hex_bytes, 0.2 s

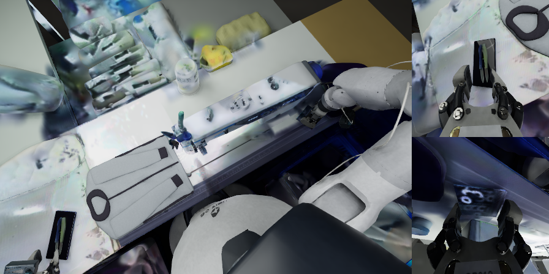R 447 798 318, 0 100 0, -57 0 -82, 84. L -524 743 -189, -20 60 78, 95 31 1, 41. Camera 816, 0 96 27, 100 0 0

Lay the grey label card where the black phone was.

90E9FE74D80180689D82787D7CC6F3800800800AA9
